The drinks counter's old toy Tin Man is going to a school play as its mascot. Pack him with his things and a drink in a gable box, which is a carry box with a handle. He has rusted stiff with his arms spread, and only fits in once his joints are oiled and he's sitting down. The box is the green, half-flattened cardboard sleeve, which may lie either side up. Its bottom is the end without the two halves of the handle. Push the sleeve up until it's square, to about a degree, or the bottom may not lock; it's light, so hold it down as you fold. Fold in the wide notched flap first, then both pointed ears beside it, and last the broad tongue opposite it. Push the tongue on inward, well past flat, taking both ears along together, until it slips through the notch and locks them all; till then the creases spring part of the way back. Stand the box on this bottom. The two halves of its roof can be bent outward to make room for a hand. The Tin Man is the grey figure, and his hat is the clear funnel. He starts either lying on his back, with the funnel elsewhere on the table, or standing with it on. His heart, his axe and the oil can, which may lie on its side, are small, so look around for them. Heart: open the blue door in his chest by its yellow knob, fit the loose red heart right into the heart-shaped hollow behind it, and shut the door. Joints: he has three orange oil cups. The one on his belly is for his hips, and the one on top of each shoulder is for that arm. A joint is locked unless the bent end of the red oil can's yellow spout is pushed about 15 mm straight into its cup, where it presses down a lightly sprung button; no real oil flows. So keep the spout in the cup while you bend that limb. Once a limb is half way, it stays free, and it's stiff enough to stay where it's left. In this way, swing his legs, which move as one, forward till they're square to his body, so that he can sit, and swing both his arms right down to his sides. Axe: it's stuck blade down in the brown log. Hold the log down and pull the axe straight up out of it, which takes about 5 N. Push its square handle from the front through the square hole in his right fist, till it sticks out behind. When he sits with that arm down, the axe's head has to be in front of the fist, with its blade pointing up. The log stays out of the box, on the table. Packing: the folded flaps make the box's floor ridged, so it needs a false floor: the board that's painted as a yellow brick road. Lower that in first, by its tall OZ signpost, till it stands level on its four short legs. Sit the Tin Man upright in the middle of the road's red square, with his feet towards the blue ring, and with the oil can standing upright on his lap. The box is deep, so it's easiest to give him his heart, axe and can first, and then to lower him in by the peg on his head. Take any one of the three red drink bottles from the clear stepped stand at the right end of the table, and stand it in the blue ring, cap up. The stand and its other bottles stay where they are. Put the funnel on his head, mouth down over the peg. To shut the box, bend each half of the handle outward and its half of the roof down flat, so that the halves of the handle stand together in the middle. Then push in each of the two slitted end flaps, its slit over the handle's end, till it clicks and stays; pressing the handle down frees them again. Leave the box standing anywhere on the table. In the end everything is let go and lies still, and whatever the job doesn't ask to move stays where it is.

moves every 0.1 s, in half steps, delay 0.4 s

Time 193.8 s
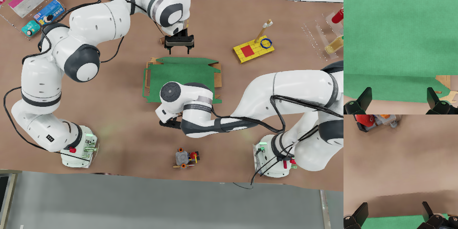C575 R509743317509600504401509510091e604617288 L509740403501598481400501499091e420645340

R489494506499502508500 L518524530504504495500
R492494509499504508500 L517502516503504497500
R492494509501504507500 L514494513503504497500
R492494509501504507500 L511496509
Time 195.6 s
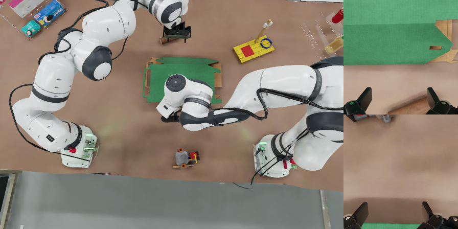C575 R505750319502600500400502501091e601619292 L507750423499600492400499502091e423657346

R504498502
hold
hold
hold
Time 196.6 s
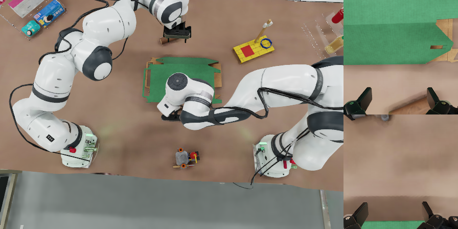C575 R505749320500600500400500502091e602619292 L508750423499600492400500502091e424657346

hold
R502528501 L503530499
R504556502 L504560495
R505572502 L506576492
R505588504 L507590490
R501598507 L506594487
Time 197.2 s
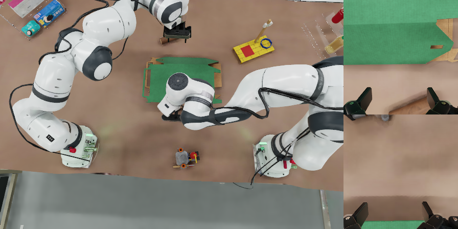C575 R506749320500600500400500502091e602619292 L508751423499600493400500502091e424658346

R498592510 L506582487
R496584535 L502564486
R495574561 L500546485
R493554560 L499524487
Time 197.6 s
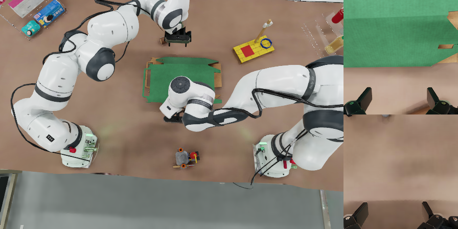C575 R507759320499600499400499503091e599621294 L509763422500600492400500503091e425663347

R490536548 L497520486
R487520529 L496522483
R484512517 L494526478
R485510513 L493528471
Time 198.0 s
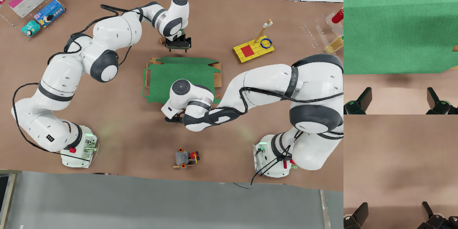C575 R509769324499600499400499504091e594624297 L510773421500600492400501503091e426667348

R489510521 L491522470
R489512530 L491512470
R491512540 L491502476
R493514547 L488496482
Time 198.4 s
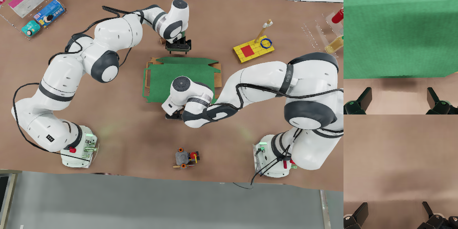C575 R509771326499600499400499505091e593626300 L510776419501600492400501504091e427667348

R494514550 L488490488
R493514547 L485490489
R493504547502496495500 L487488490
R494496548502496495500 L486490487
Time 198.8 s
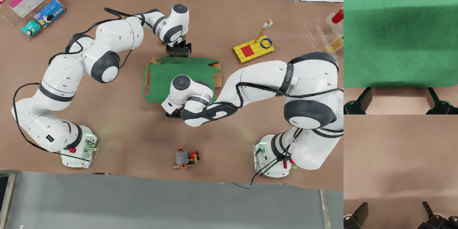C575 R508770329498600499400499505091e593626300 L511779417501600492400501504091e427667348

R496490553502496495500 L485492485
R499484556502496495500 L484494482
R501482562502496495500 L485496480
R504482565501496494500 L484498476496496505500
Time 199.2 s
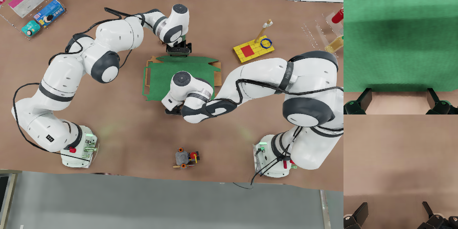C575 R508770332498600499400498505091e593626301 L511778418501600493400502504091e427667348

R505486568501496494500 L485500474496496505500
R506492570501498494500 L486502472496496505500
R505498559501498494500 L485504469494496504500
R505506548501498494500 L486506468494496504500
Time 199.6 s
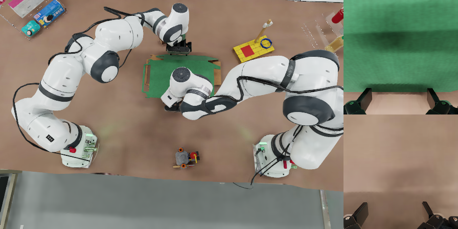C575 R507767336498600499400498504091e594626302 L511777419501600494400502504091e427667348

R505512528501498494500 L487498485493496506500
R504514511 L487490505493496506500
R504514511 L487478499493496506500
R504514511 L489468495494498504500
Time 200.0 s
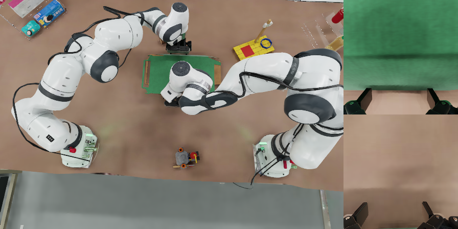C575 R507764341498600499400498504091e595626303 L511777420502600495400502504091e426667348

R505514519 L491472481
R504512530 L491480470
R505512539 L489484469494498504500
R504510545501496494500 L484486471496498505500
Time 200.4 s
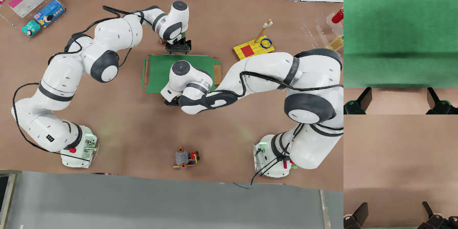C575 R507764341498600499400498504091e595626303 L511775421501600494400501504091e426667348

R503510547501496494500 L482488477496498505500
R503510549502496495500 L481490474496498505500
R502510551 L481492474496498505500
R501512553 L482494472494498504500
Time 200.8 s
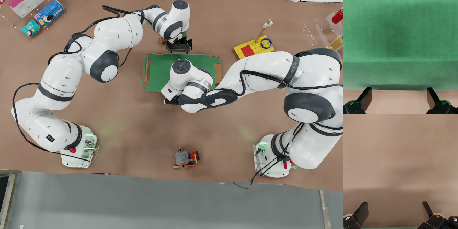C575 R507764343498600499400498505091e595626304 L512774420502600494400502504091e426667348

R502512555 L482496470494498504500
R503514558 L481496468493498506500
R502516560 L482498466493498506500
R503518563 L483500464493498506500
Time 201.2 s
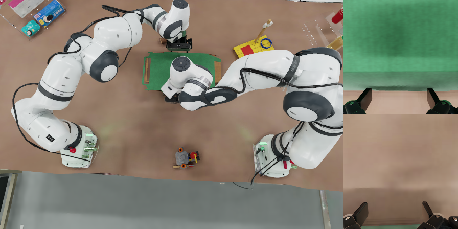C575 R507763345498600499400498504091e595626304 L512773421502600495400502504091e426666348

R502520564 L483500464493498506500
R502522564 L484502462493498506500
R502526560 L483502460493498506500
R502528560 L483504458490498507500
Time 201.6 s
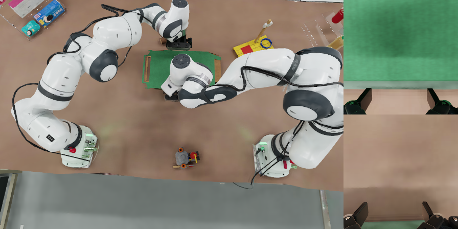C575 R508762347498600499400498504091e595626305 L512772422502600495400502504091e426666348

R502530560 L482504455490498507500
R503532558 L482504455490498507500
R502532555 L483506453490498507500
R502534551 L482506451490498507500
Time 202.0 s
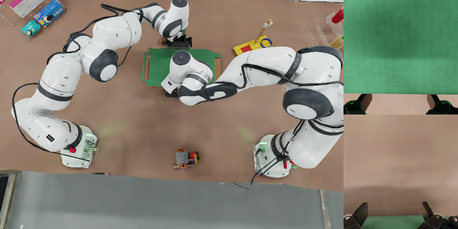C575 R508761350498600499400498504091e596626306 L512772423503600496400503504091e426666348

R502536546 L482506451490498509500
R502536545 L483506449490498509500
R502536545 L483506449490498509500
R502536545 L483506449490498509500
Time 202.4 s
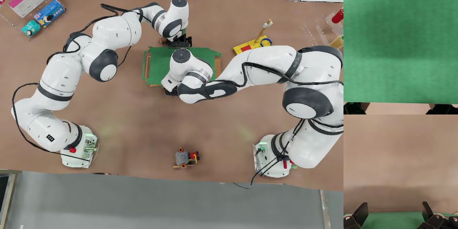C575 R508761352498600499400498504091e596627306 L512772424503600497400503504091e426666348

R502536545 L483506449490498509500
R502536545 L483506449490498509500
R502526545 L483506444488498508500
R502516546 L483506440486498507500
R502508546 L482506437486498507500
R502500546 L483506434483498508500
R502498545 L482508431483498508500
R502498545 L482508427483498508500
R502500545 L482508422482498507500
R504500545 L483510423482498507500
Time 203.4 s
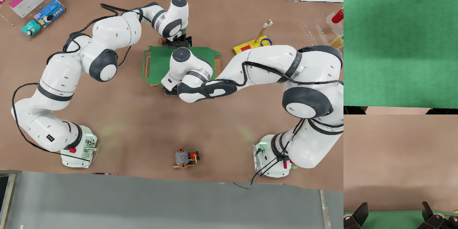C575 R508760353498600499400498504091e596627307 L512771424503600497400503504091e426666348

R504502545 L482510427482498507500
R504502545 L483508429483498508500
R503502547 L484508432483498508500
R503502547 L484508432483498508500
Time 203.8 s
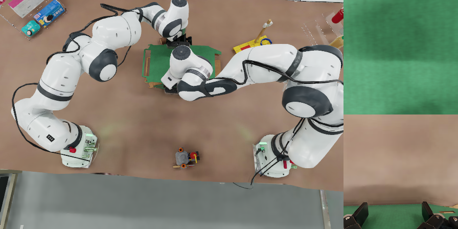C575 R508759355498600500400498504091e596627307 L512771423503600496400503504091e426665348

R503502547 L484508432483498508500
R503502547 L484508432483498508500
R503502547 L484508432483498508500
R503502547 L484508432483498508500
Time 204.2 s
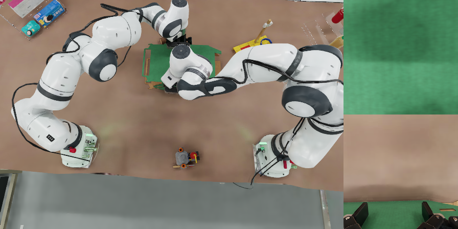C575 R508759355499600499400499504091e596627307 L511772423503600496400503504091e426665348

R503502547 L484508432483498508500
R503502547 L484508432483498508500
R503502547 L484508432483498508500
R503502547 L484508432483498508500
R503502547 L484508432483498508500
R502502551 L484508432480498506500
R503502554 L482508431477498507500
R504502556 L482506431473498508500
R502502560 L487506431471500507500
R505502559 L494506434473500506500
R506502557 L499506436476502505500
R506502557 L501506437479502504500
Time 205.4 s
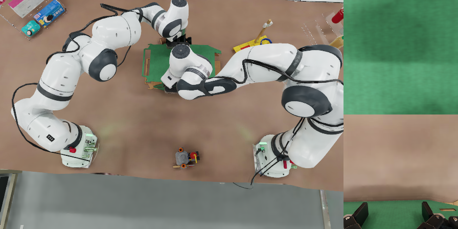C575 R508759355499600499400499503091e596627307 L510772422502600494400502503091e425666348

R506502555 L501506437481502505500
R504502535 L500504454485502504500
R502500516 L499504473489502504500
R497498497 L500502491494502504500
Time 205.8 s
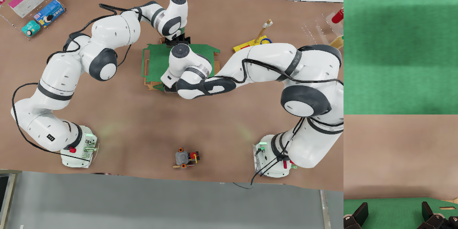C575 R507759356499600499400499502091e596627308 L509772422501600491400501502091e425667349

R494496478 L498502510497502503500
R509454465502510501500 L496500529501502503500
R524412456501518503500 L496498544505500502500
R564396489500542509486 L492448542
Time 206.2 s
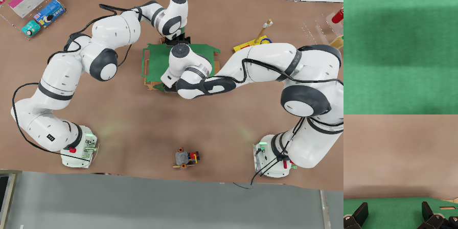C575 R507759356499600499400499502091e596627307 L509772422501599490400501502091e425669350

R603394519499562517486 L494398534
R634416554496574520472 L494354524
R647440577494580524482 L494330515503502503500
R648460582491584525465 L497336477505502504500e488410473
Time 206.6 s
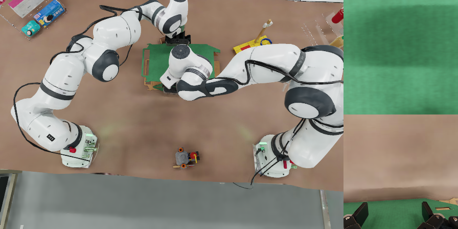C575 R507752353496600499401496510087e600623304 L510771427501600492400502502091e426671350

R642470580489584526475 L499352438505502504500
R639476572484582526468 L501398383503502508500
R637476566482582527478 L498440340502500510500
R638480558480580526470 L495476317503498508500
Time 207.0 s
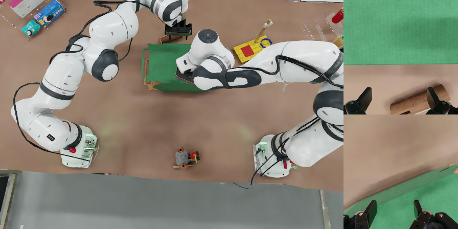C575 R526741364484599499413487547057e614616298 L511750432503600495400503502091e425667349

R641484551479578528479 L486496306505496509500
R644490545475576526476 L473530322506496507500
R645492542473574527483 L464556342506496507500
R644494539468572528493 L457564394504494506500
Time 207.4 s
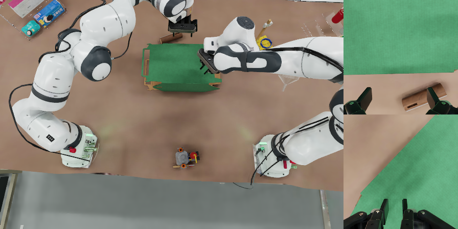C575 R547739377471596499443483580024e623612294 L517737417503600497400503505091e423653342

R642492536465568530500 L455562439502494505500
R592490519474546524500 L458544475503494503500
R543488506485524515500 L465528491503494503500
R499488493492506508500 L470518498504494502500
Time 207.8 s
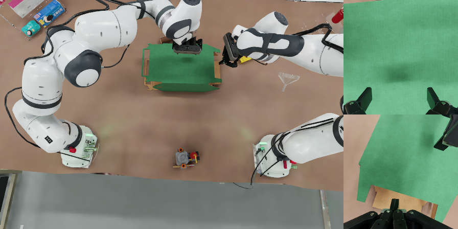C575 R571739386459591502483490598000e630611292 L520743393501600499400502506091e422641333

R480488487496500505500 L475514498502494501500
R480490487496498505500 L477518499501494503500
R483490488496500505500 L477524499501494503500
R485490489 L471530492501494503500
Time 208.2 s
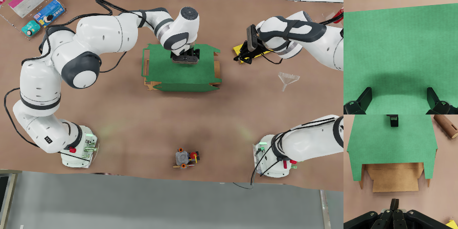C575 R585739390452587503504498600000e633611293 L518750391501600499400501506091e421639332

R485490489 L466538487501494503500
R487490490 L460546481501494503500
R487490490 L456554476501494503500
R488490493 L456554476498494504500
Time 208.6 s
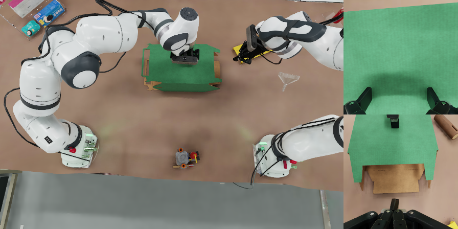C575 R584739389451587503504498600000e633611293 L518750391501600499400501505091e421639332

R490492493 L456554476498494505500
R490492493 L455556478497494507500
R490492493 L455556478496494509500
R492492494 L455556478496494509500
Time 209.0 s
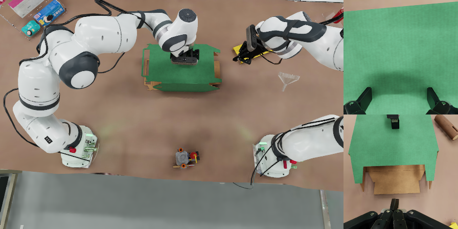C575 R584738389451587503504499600000e633611293 L518750390503600502400503506091e420638331

R492492494 L456556481496494509500
R492492494 L456556481496494509500
R492492494 L456556481496494509500
R492492494 L456556481496494509500
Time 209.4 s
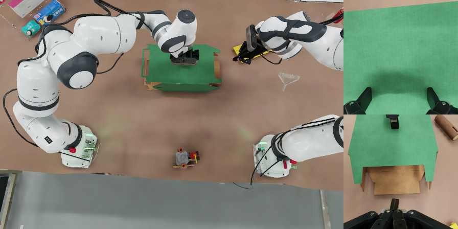C575 R583738389451587503504499600000e634611292 L518750390504600502400504506091e420637331

R493492495 L456556481496494509500
R495494498 L456556481496494509500
L456556481496494509500
L456556481496494509500
L456556481496494509500
L456556481496494509500
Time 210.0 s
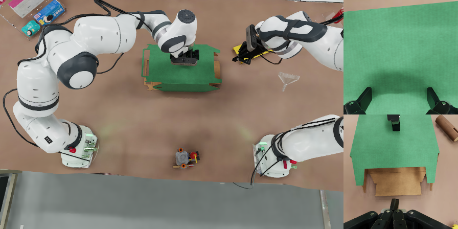C575 R582737388450587502503500600000e634611292 L518750390504600502400504506091e420637331

L456556485496494509500
L456556492496494509500
L455556493496494509500
L456556500496494509500
L456556507496494509500
L455556509496494509500
L455556509496494509500
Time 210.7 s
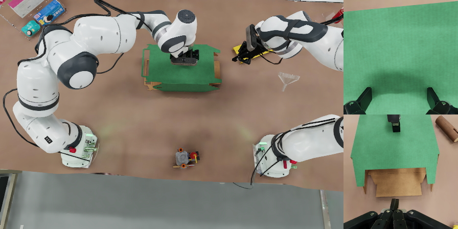C575 R582737388450586502504500600000e634611292 L518750390504600502400504506091e420637331

L455556509496494509500
L456556507494494508500
L457556508494494508500
L457556508494494508500
L458556506494494508500
L457556503494494508500
L457556503494494508500
L457556503494494508500
L457556503494494508500
R469504502499498502500 L457556508494494508500
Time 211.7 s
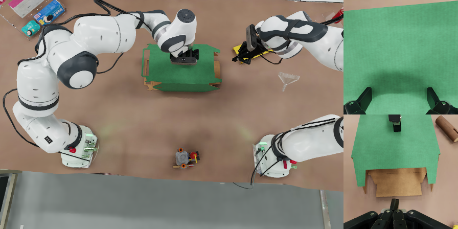C575 R582737388450586502504500600000e634611292 L517750391504600502400504505091e420637331

R437506503500498504500 L458556510494494508500
R409508504499498506500 L458556510494494508500
R395514506499498506500 L459556508494496508500
R393520510502498505500 L460556507494496508500
R395524515502500505500 L459556504494496508500
R413548519 L459556504494496508500
R428570519505502504500 L459556504494496508500
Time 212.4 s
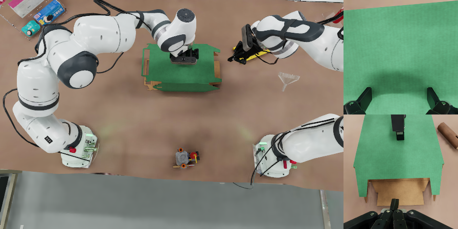C575 R572736387446584500502501600000e631611294 L517750392504600502400504505091e420637331

R461578520 L459556504494496508500
R487578520507500499500 L459556504494496508500
R508570521506500496500 L459556499494496508500
R515560520508500497500 L459556495494496508500
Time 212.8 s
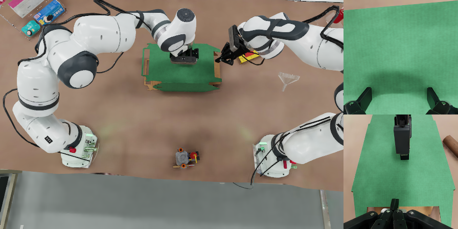C575 R557739386442582498501503600000e626613298 L517750392504600502400504505091e420637331

R507552518508500497500 L459556495494496508500
R501550518508500497500 L459556495494496508500
R488544517506500496500 L459556495494496508500
R477540514507500494500 L459556495494496508500
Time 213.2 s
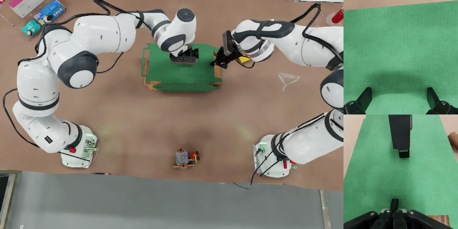C575 R554748387441581498501504600000e621615304 L517750392504600502400504505091e420637331

R479534513507500494500 L459556495494496508500
R484530512507500494500 L459556495494496508500
R531534503506500492500 L459556495494496508500
R579540495506500487500 L459556495494496508500
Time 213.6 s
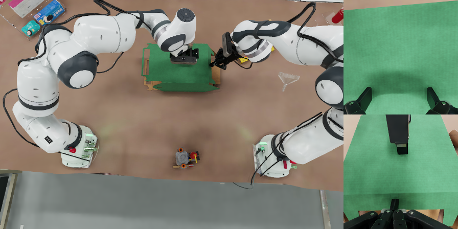C575 R554751387441581498501503600000e620617307 L517750392504600502400504505091e420637331

R585536450507500479500 L459556495494496508500
R582528407506498472500 L459556495494496508500
R556510367505496467500 L459556495494496508500
R533492344506498466500 L459556495494496508500
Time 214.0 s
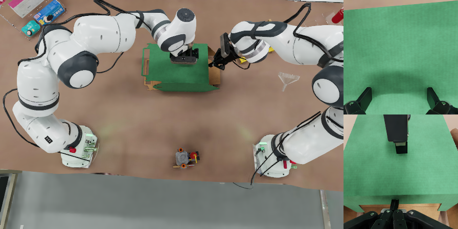C575 R554753388442582498502503600000e619617307 L517750392504600502400504505091e420637331

R519490336508500466500 L459556495494496508500
R519494336508500466500 L459556495494496508500
R523540388510500467500 L459556495494496508500
R524584441510500467500 L459556495494496508500
